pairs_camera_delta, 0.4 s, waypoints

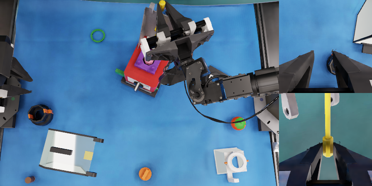R 51 -186 537, -35 -92 20, -94 34 -8, 11. L -265 -18 578, 48 20 85, 0 97 -23, 23. Camera 790, 1 -22 -97

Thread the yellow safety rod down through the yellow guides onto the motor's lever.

R: position x=+0 y=+3 z=+12 rotation rx=+0.0 ry=+0.1 rz=+0.5 grip=-11 | L: position x=+0 y=+0 z=+0 rotation rx=+0.0 ry=-0.1 rz=-0.1 grip=+1
